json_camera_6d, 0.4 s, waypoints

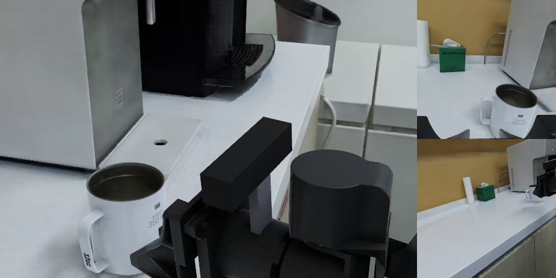R -49 103 593, -83 -22 51, 55 -47 69, 40. Camera 435, 0 -90 -44
{"arm": {"position": [-0.049, 0.103, 0.593], "rotation": [-0.083, -0.856, -0.510, 0.550, -0.466, 0.693], "gripper": 0.040}}

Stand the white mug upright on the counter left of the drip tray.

{"arm": {"position": [-0.046, 0.100, 0.585], "rotation": [-0.071, -0.854, -0.515, 0.549, -0.465, 0.695], "gripper": 0.040}}
